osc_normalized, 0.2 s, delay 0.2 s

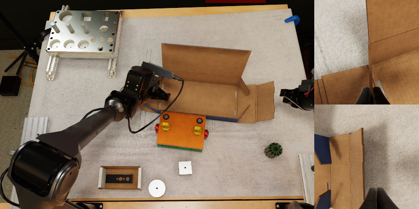R 320 -299 103, 38 27 -89, -14 -93 -34, 0. L 409 89 50, 60 -31 -74, -44 -90 1, 3. Camera 11 33 853, 37 6 -93, 0 -100 -7

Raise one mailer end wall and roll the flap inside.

[0.000, 0.015, -0.141, -0.001, -0.005, 0.001, 1.00, 0.000, 0.000, 0.000, 0.000, 0.000, 0.000, 1.00]
